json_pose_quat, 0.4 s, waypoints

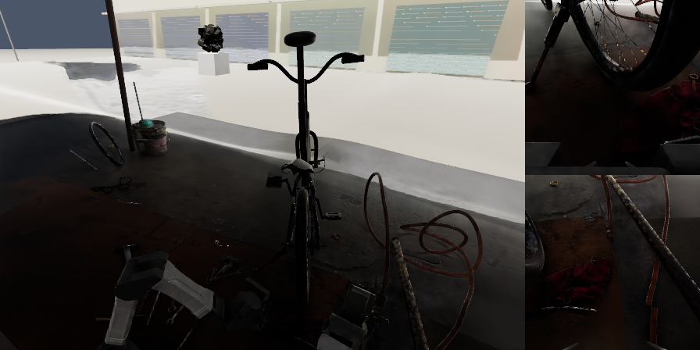R 329 -314 294, 72 -3 -70, -4 -100 1, 73. L 367 -3 121, 87 -11 -48, -13 -99 0, 31. Camera -185 -366 1010, 75 49 -45, 55 -84 0
{"right": {"position": [0.329, -0.314, 0.294], "rotation": [0.012, 0.921, -0.014, 0.389], "gripper": 0.073}, "left": {"position": [0.367, -0.003, 0.121], "rotation": [0.031, 0.859, -0.057, 0.508], "gripper": 0.031}}

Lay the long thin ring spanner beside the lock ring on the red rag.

{"right": {"rotation": [0.012, 0.921, -0.014, 0.388]}, "left": {"position": [0.361, 0.160, 0.112], "rotation": [-0.031, 0.870, 0.049, 0.490]}}
